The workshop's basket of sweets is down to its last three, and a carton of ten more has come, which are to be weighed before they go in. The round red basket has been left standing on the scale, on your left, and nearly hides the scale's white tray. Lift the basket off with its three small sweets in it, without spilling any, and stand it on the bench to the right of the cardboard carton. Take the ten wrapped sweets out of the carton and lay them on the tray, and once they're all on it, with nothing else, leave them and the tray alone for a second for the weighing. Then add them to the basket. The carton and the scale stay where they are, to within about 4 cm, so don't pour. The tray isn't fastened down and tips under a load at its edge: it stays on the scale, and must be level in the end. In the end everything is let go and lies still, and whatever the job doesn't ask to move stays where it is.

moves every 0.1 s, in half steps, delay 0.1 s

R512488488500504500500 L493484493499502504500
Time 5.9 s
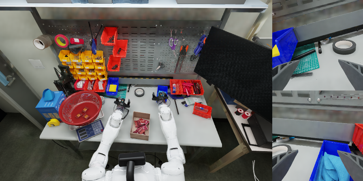C546 R552743474494523597600496507078e570753326 L471751461512527595595524481077e432755319

R527478476500508502500 L486468486497502509500
R548458458504514501500 L474438476496504515500
R562448444504518501500 L467422469495506517500
R576434429505520503500 L455394460494508523500
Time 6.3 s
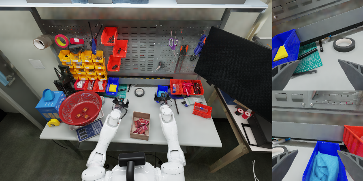C546 R561737466502522598600497498078e571755323 L466743456512534593592531477077e424749321

R587426420505522503500 L448380453492510526500
R600428414502522502500 L444368450492510530500
R601432411500520502500 L423374437486510539500e306226500
R609440410498518502500 L392370416479508546500e332194460
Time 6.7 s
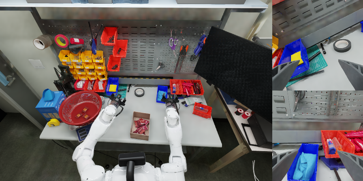C546 R579724450516522596599498484078e576756315 L464725448517541590585541466077e405727325

R611446410498516502500e572484456 L365366402477506548500e372192419
R617456409496512503500e623454432 L350382384473502547500e414210380
R621466408492510499500 L347396364467500546500e452226352
R625476408488508500500 L337420341460496545500e483240327
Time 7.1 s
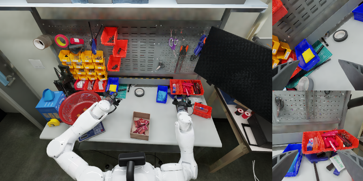C546 R601716432522526594597501477078e591750304 L453711435512554583570555454077e390689319

R625482409486506500500e597422396 L326434321455490546500e510254306
R629486409486506500500 L315458298449486547500e531278295
R629490409486504500500 L302474282447480549500e544306289
R628492411484504502500e546412394 L299488274445476547500e553338295
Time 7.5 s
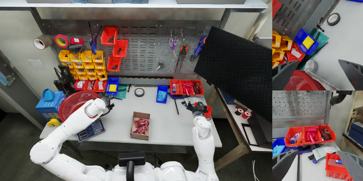C546 R624713414523536591597500476078e607735285 L443709417502570572555559441077e391662303

R628492411484504502500e535406403 L303498274447474547500e561368306
R612492424486504500500 L327500300456476539500e565400334
R597494434488504502500 L368502341466480530500e563428371
R566494453492502501500 L425498410483488519500
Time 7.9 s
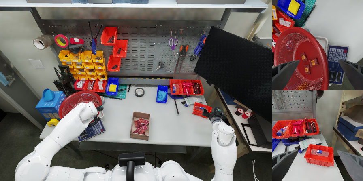C546 R644711399522545587597500475078e613722270 L416712384477585547548552430077e399645281

R551498466494502501500 L467502455490496512500
R524500484 L487502480495500505500
R511500494 L495500495e517488491
Le515490494
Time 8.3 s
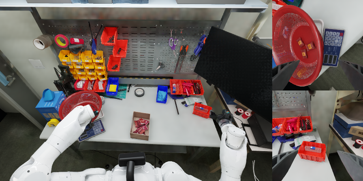C546 R651711395523547585597500474078e613717266 L412712379473586543547551428077e404640274

hold
hold
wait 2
L495518507
L488534512
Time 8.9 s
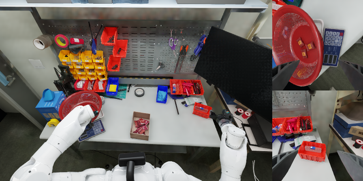C546 R651711395523547585597500474078e613717266 L411712380472585544546552429077e405640275

L479564520498498500500e496500527
L472582527e498500539
L470588525496496501500
L473586524
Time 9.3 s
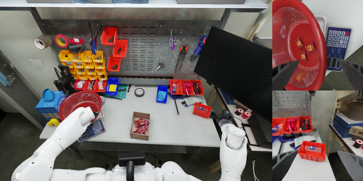C546 R651711395523547585597500474078e613717266 L406725385471585544547553429077e404640280

L481566521e502500540
L486548514e517488530
L487522508
L494510501
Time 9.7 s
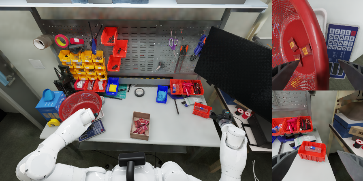C546 R651711395523547585597500474078e613717266 L403735388471586543548552429077e403641287

hold
hold
hold
L500500500500500500460
L500500500500500500460
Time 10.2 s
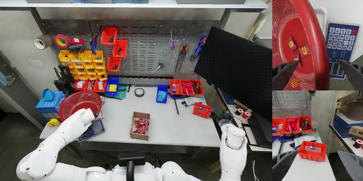C546 R651711395523547585597500474078e613717266 L403735389471586543548552429064e404641287

L500500500500500500460
L500500500500500500460e514488498
L500500500500500500468e514488498
L498498498500500500478
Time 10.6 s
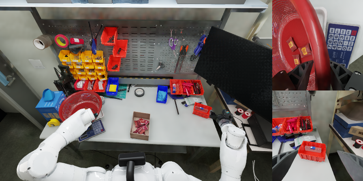C546 R651711395523547585597500474078e613717266 L403735389471586543548552429023e405640287

L500500498500500500478
L500500500500500500478
hold
hold
hold
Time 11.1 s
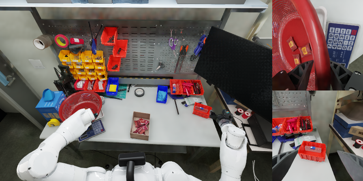C546 R651711395523547585597500474078e613717266 L403735388471586543548552429023e406639287

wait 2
L500478500
L500456500
L499422504
L495400509e548468470
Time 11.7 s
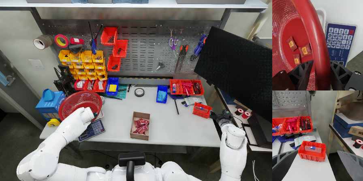C546 R651711395523547585597500474078e613717266 L404729387472587541548549428023e409637285

L496406511e547470474
L493420507
L494456503
L497480505
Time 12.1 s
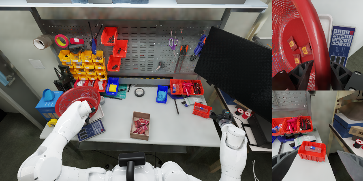C546 R651711395523547585597500474078e613717266 L403715388472586542548551429023e415633281

L498496502
L500496502
L500496502
L500496502
L500496502
hold
L518498499502504500490
L538498496502508500490
L567502491500516500490
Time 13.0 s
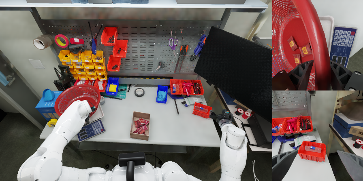C546 R651711395523547585597500474078e613717266 L407714388473586544546552428023e416633280

L585502489500522500490
L611502487500528500490
L625502484500530500490
L635502483500532500490
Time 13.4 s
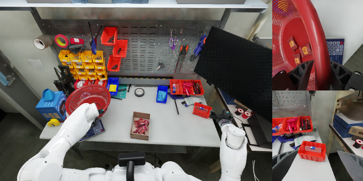C546 R651711395523547585597500474078e613717266 L427714386481586548533552421023e418632278

L635502483500532502490
L635502483500534502490
L635504481500534500490
L635506481500532500490
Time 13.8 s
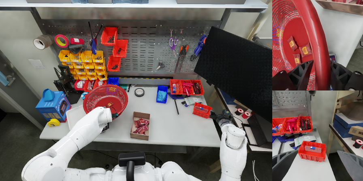C546 R651711395523547585597500474078e613717266 L454714382492585551515552416023e422630279

L635506481498532502490
L635506481498534502490
L633504483500534500490e523496543
L633502483500532500490e522498549
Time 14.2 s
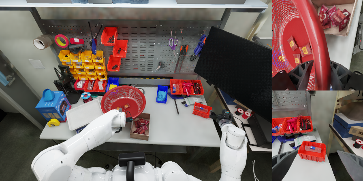C546 R651711395523547585597500474078e613717266 L481715379503585552495552415023e429628285

L637504481500532500490
L637504481500532500490
L635504481498532500490
L635504483498532498490e547506557
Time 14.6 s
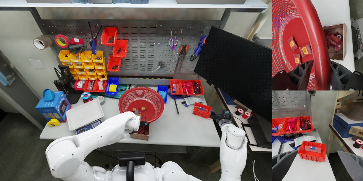C546 R651711395523547585597500474078e613717266 L508715375514585550476552418023e438627294

L637504483500532498490e548510561
L636506479498532498490
L636506479498532500490
L629516482500530500490
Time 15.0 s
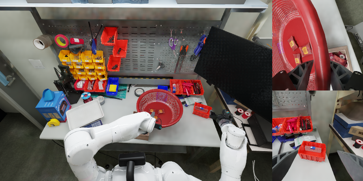C546 R651711395523547585597500474078e613717266 L535716372525586545458552425023e450629304

L625528482500530500490e566530557
L601558484498524500490e555536564
L581582485496518499490
L543602489498510500490
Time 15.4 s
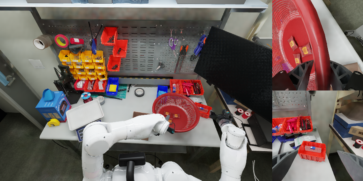C546 R651711395523547585597500474078e613717266 L556726369533585541446552434023e461635313

L517608495
L497612496e512546561
L493610497e509552567
L498594490
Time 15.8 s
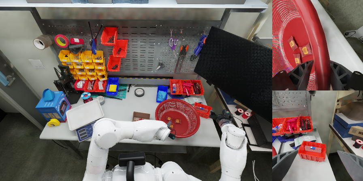C546 R651711395523547585597500474078e613717266 L559746370533585541445553436023e467642322

L496580490
L496558499
L496546499e497534533
L496524499e492524526
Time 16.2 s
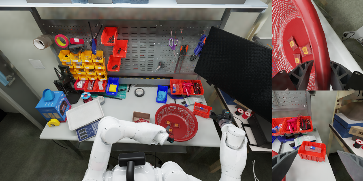C546 R651711395523547585597500474078e613717266 L558758369533585541444553436023e469649329

L499510494
hold
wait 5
L500500500498502500540
L500500500498502500540
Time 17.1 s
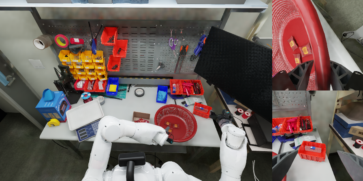C546 R651711395523547585597500474078e613717266 L559759368533586539444552435029e468650331

L493482493500500500535
L486464486500498500515
L477432471e452470489
L470410464e440462479
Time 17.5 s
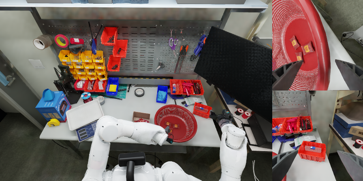C546 R651711395523547585597500474078e613717266 L555752366533586540445552434064e462647329

L444414478487478492500
L417428499475454486500
L401466526469434483500
L403496540467426481500e424510508
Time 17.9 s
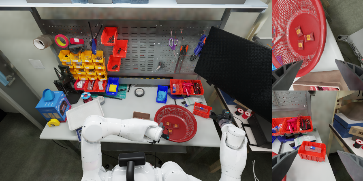C546 R651711395523547585597500474078e613717266 L541738366529588537472545415064e447644328

L400516544465422483500e438508502
L395514553470418487500
L399514552472418486500
L399514550474420488500
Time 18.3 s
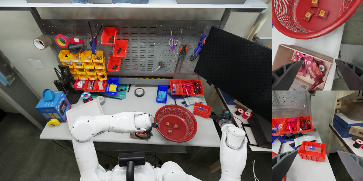C546 R651711395523547585597500474078e613717266 L521741374520594529530522407064e436644327

L412510546480430491500e496470464
L426504544485440492500e512466462
L443502537491456497500
L458502529496470499500
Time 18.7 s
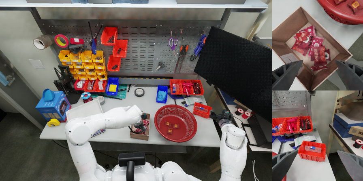C546 R651711395523547585597500474078e613717266 L505743381514596524568508427064e434641323

L484500513498486498500
L495498507
hold
hold
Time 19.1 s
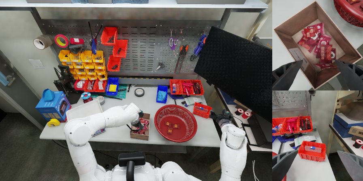C546 R651711395523547585597500474078e613717266 L503743383513596524572508431064e435640322

hold
L508520501497500505488
L516538501495500509488
L524568498493500517493
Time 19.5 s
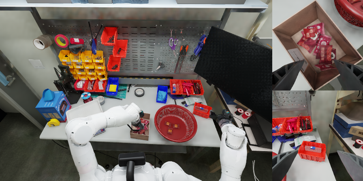C546 R651711395523547585597500474078e613717266 L505746383510597522572509431054e441641324

L530586497490498524500e613528537
L528592496491500520500e603536535
L518588501494500513500
L506570501497500507500
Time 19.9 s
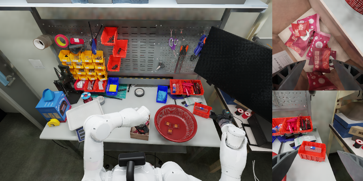C546 R651711395523547585597500474078e613717266 L510763383497599517571514431053e456646330

L502552500
L498526500
L500510498
hold
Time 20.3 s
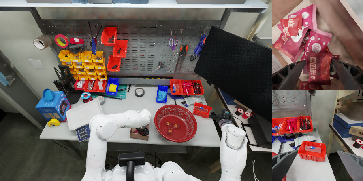C546 R651711395523547585597500474078e613717266 L510769383496599516571514431053e459650333

hold
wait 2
L500502500500500500460
L500502500500500500460
L500500500500500500461
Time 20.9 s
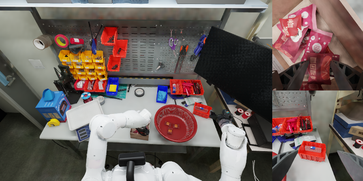C546 R651711395523547585597500474078e613717266 L510770382496599516571514431038e459650333

L500500500500500500463
L500500500500500500463
L500500500500500500463
L498480502
L498460502
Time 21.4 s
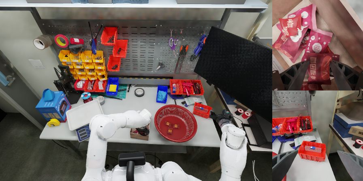C546 R651711395523547585597500474078e613717266 L510769382496599516570514431038e458649332

L502426510505500495490
L504404512511500492490
L478388518517508491490
L457382521523518490490
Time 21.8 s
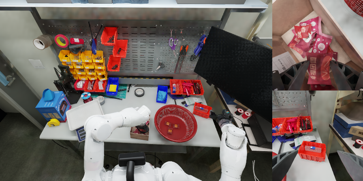C546 R651711395523547585597500474078e613717266 L508752385499597523569517430038e450643327

L412420518514534502490
L380460509506550513490e366512485
L363490503497554519490e376526485
L349496503496558523490e399512465
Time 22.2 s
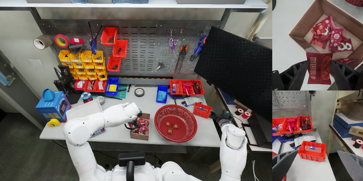C546 R651711395523547585597500474078e613717266 L489741389502595530545526415038e430641321

L329498507494562527490e417502450
L311498505494568529490e428494438
L298496503493570533490e429498436
L299496499491566534490e432506444
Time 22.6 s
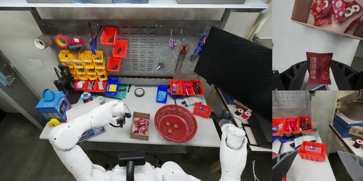C546 R651711395523547585597500474078e613717266 L461740391499596529501529404038e417642314

L322496502492558528490
L345494508493552519490
L356494510493552519490
L356494512493552519490
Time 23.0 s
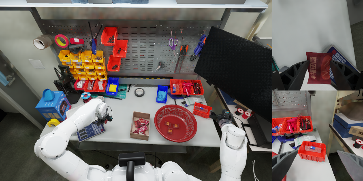C546 R651711395523547585597500474078e613717266 L428740392492597525455519413038e405645306

L358494512493552517490e446540480
L356496510493552517490e445546482
L364508511492548515490
L370518512492546515490
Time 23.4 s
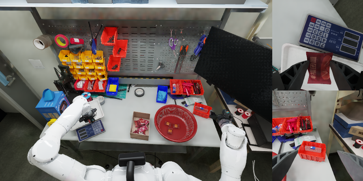C546 R651711395523547585597500474078e613717266 L399739395488597523422505437038e397652303

L416548509493528509490
L459576507496510503490
L488572502e480536513
L498552498e485528506
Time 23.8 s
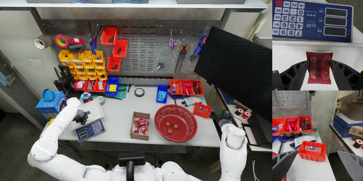C546 R651711395523547585597500474078e613717266 L386750397486597522414499448038e392659304

L506526501
L504510501
hold
hold
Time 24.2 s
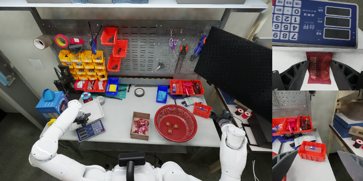C546 R651711395523547585597500474078e613717266 L387753397486597522414499448038e391661305

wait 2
L502500502502500498516
L502500500500500498516
L502480498500500500514
L501458496
L517430495502494498500
